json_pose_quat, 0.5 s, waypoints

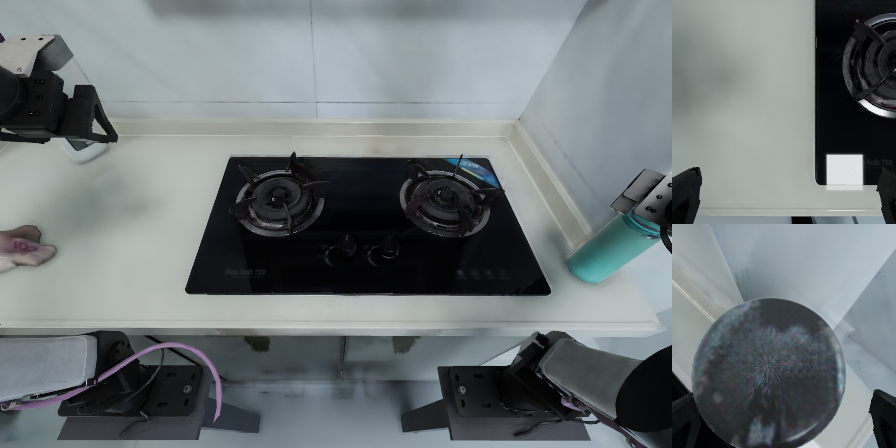R 219 -532 186, 49 -51 -71, -71 -70 1, 90. L 275 346 295, 46 0 -89, 0 -100 0, 90. Camera -63 -15 544, 60 0 -80, 0 -100 0
{"right": {"position": [0.219, -0.532, 0.186], "rotation": [0.150, 0.854, -0.358, 0.347], "gripper": 0.090}, "left": {"position": [0.275, 0.346, 0.295], "rotation": [0.001, 0.971, 0.002, 0.239], "gripper": 0.090}}

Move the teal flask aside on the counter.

{"right": {"position": [0.233, -0.539, 0.170], "rotation": [0.142, 0.859, -0.348, 0.348]}}
